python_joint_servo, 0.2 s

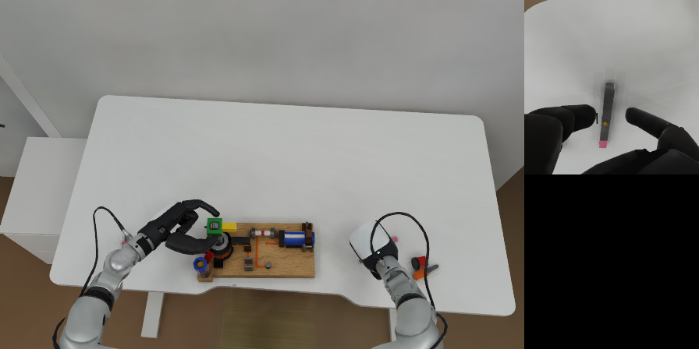R joints -53 -68 111 26 -13 -4 -28, 351 -297 50, 18 -18 -97, 79 61 3, 29, tips -11 90 191, -12 135 195, -17 98 120, -37 101 116, -58 103 121. L joints -59 70 -98 23 -75 -27 -21, 375 82 191, 0 -96 -27, 100 2 -4, 50, tips -6 71 201, -4 136 206, 5 92 124, 26 97 121, 46 101 126. Camera -3 -30 1193, 45 0 -89, 0 -100 0
right.servo_j([-0.922, -1.189, 1.936, 0.448, -0.223, -0.078, -0.497])
right.gripper.move(0.029)
right.move_thumb(-0.011, 0.090, 0.191)
right.move_index(-0.012, 0.135, 0.195)
right.move_middle(-0.017, 0.098, 0.120)
right.move_ring(-0.037, 0.101, 0.116)
right.move_little(-0.058, 0.103, 0.121)
left.servo_j([-1.030, 1.226, -1.719, 0.409, -1.303, -0.479, -0.366])
left.gripper.move(0.050)
left.move_thumb(-0.006, 0.071, 0.201)
left.move_index(-0.004, 0.136, 0.206)
left.move_middle(0.005, 0.092, 0.124)
left.move_ring(0.026, 0.097, 0.121)
left.move_little(0.046, 0.101, 0.126)

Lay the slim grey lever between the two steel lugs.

right.servo_j([-0.916, -1.195, 1.941, 0.445, -0.214, -0.072, -0.496])
left.gripper.move(0.057)
left.move_thumb(-0.006, 0.072, 0.201)
left.move_index(-0.004, 0.135, 0.206)
